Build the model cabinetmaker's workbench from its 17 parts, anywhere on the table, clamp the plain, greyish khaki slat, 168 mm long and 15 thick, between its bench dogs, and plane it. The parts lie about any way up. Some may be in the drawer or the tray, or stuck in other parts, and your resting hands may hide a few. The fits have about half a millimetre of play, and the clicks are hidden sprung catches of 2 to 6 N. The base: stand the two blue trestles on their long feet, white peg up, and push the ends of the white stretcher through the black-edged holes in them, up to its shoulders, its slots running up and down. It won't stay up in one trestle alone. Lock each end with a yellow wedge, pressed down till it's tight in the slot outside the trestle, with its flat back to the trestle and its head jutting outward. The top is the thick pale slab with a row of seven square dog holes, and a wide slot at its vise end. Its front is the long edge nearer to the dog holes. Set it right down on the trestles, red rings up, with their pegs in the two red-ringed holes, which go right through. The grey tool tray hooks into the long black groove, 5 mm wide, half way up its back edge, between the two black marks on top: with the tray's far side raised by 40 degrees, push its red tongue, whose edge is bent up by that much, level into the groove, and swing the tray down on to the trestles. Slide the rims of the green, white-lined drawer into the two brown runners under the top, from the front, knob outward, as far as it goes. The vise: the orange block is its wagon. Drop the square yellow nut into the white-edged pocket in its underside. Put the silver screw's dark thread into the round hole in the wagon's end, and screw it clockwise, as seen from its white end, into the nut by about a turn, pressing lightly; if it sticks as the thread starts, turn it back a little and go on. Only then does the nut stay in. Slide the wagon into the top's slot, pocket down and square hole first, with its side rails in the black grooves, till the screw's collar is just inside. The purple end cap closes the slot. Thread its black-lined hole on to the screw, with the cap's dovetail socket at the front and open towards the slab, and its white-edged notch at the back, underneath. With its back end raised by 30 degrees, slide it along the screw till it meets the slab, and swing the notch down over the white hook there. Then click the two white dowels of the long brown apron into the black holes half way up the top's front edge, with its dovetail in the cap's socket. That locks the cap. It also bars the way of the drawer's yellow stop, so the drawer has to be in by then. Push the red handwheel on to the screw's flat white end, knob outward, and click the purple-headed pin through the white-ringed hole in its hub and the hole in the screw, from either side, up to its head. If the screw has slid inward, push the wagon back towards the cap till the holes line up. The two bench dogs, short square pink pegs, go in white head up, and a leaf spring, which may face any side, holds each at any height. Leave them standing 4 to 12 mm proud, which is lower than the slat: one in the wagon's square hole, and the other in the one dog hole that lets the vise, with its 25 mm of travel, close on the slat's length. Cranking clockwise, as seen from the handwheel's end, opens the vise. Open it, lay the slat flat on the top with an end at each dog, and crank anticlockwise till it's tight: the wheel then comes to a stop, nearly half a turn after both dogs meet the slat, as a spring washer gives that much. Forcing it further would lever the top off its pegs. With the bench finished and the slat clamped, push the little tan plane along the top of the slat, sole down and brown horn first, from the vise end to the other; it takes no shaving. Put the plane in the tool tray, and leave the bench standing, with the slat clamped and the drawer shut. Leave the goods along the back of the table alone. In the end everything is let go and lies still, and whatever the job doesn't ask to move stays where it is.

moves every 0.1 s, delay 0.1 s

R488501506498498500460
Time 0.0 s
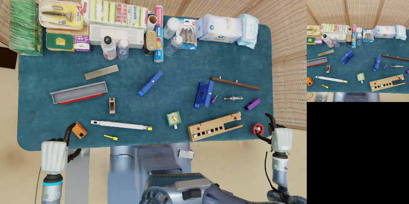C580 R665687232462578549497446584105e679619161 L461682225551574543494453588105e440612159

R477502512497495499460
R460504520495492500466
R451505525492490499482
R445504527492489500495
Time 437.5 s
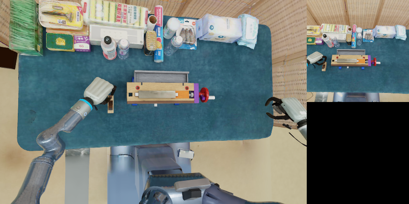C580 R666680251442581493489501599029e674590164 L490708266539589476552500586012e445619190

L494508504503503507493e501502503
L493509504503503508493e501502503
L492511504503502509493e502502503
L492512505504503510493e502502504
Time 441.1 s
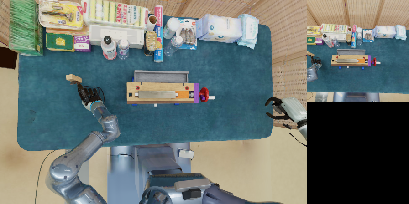C580 R666680251442581493489501599029e674590164 L456719279448498586469594484012e464631212

L507500494485518518493e508503506
L508501493485517518493e509503506
L508502492484517517493e509503506
L508502491483516516493e508503505
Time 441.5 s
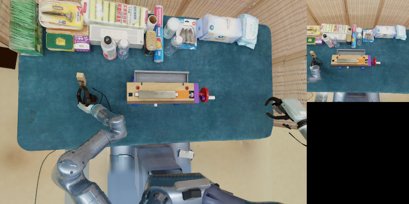C580 R666680251442581493489501599029e674590164 L459720277470507595444580477012e467632214

L506502489484515515493e508503504
L507503488484515514493e508502504
L505502488483515515493e508502504
L504502487483514514493e508503504
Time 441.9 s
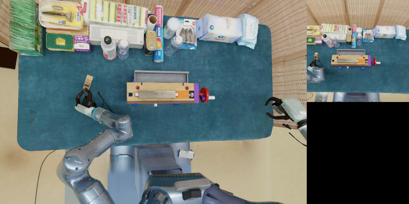C580 R666680251442581493489501599029e674590164 L462721272492530595421556475012e470633216

L504502486484513513493e508502504
L503501486484512512493e508502504
L503501486484512512493e507502503
L501500486485511511493e507503503
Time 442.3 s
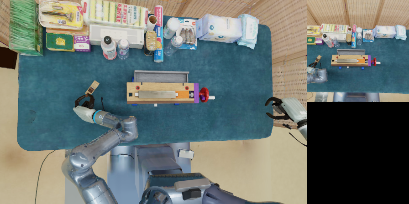C580 R666680251442581493489501599029e674590164 L464721267502552585408535481012e473634218

L502500486486510510493e507502503
L500499486486509510493e507502503
L500499486486509510493e507502503
L499498487488508509493e506502502
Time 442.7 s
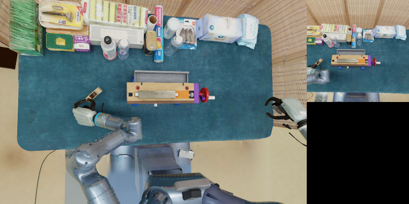C580 R666680251442581493489501599029e674590164 L464721261505569572402518489012e476635219

L499498488488507508493e505502502
L499498488489506507493e505501502
L499497490491505506493e504501502
L499497491491505506493e504501501
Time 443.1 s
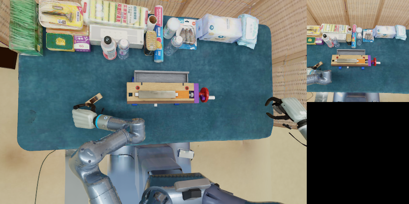C580 R666680251442581493489501599029e674590164 L464720257504579561400508495012e478636219

L499497492492504505493e504501501
L500498493494503504493e503501501
L500499495496502503493e502501501
L500499496497502502493e502500501
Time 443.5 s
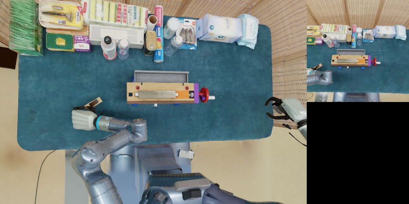C580 R666680251442581493489501599029e674590164 L464719254501586552400501501012e479636220

L499499498e501500500
Le500500500
hold
hold
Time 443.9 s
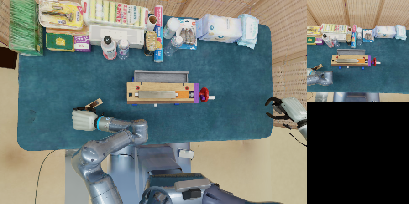C580 R666680251442581493489501599029e674590164 L464719253501586550400500502012e479637220

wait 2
L500506500
L500512500
L501517499
L501517499
L501510499
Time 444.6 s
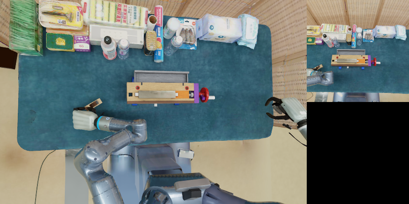C580 R666680251442581493489501599029e674590164 L463724253500586550400500501012e480639219

L501504500
hold
hold
hold
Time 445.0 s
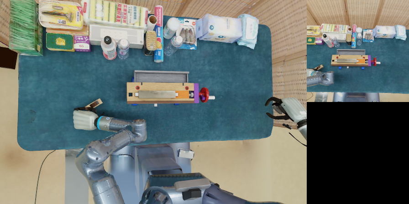C580 R666680251442581493489501599029e674590164 L463725253501586550400500502012e481640219

hold
L501506500499501499493
L502512500498502498493
L502514499499502497493
L502514499499502496493
L501511500
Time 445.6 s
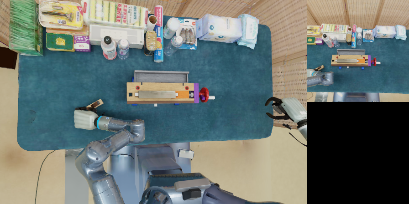C580 R666680251442581493489501599029e674590164 L464730253505587549400503504012e481641218

L501508501
L501504500
L501502499
L501502499
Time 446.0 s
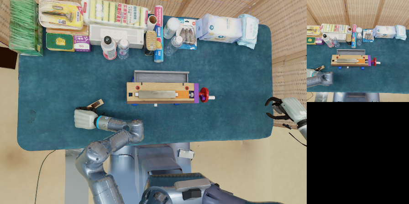C580 R666680251442581493489501599029e674590164 L464732253506587548400504505012e481643218

L501502499
L501502499
L501502499
L501502499
L501502499
L501501499500500500526
L501500500499500500526
L501500500499500500514
L501500500500500500505
hold
